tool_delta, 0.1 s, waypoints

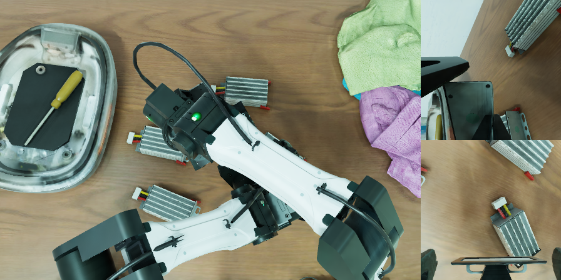R 35 757 276, 26 89 38, 84 -40 38, 89. L 52 772 260, -22 40 89, 47 84 -26, 2. Camera 906, 1 94 33, 100 -1 0

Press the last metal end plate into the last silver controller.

R501502496501501502501 L500500500500501500499
